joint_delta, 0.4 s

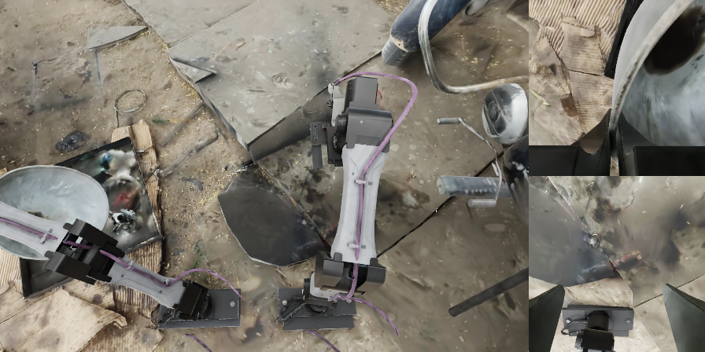R joints -11 86 109 -88 -5 -11, 274 -203 297, 43 1 -90, 3 -100 0, 87. L joints 69 123 140 -76 -3 32, 142 617 243, 13 49 -86, 64 -70 -30, 3. Camera -111 -36 954, 48 1 -88, -3 -100 -2

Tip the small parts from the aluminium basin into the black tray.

L497427425436551511497
